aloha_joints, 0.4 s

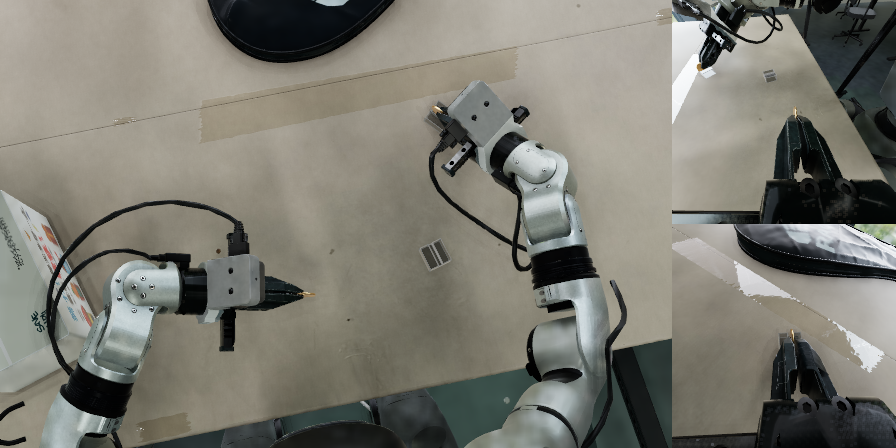R joints -40 -42 9 30 17 23 40, 404 -216 27, 71 43 -56, 56 -82 8, 2. L joints -40 45 -26 -8 -26 24 -71, 229 7 78, -18 -88 -44, -98 19 2, 1. Camera 113 -14 1008, 19 -4 -98, -23 -97 0
[-0.691, 0.787, -0.462, -0.148, -0.450, 0.418, -1.241, 0.02, -0.694, -0.725, 0.151, 0.522, 0.290, 0.410, 0.699, 0.02]

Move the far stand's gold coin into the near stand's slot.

[-0.691, 0.787, -0.462, -0.148, -0.450, 0.418, -1.241, 0.00, -0.685, -0.753, 0.135, 0.433, 0.308, 0.490, 0.697, 0.00]
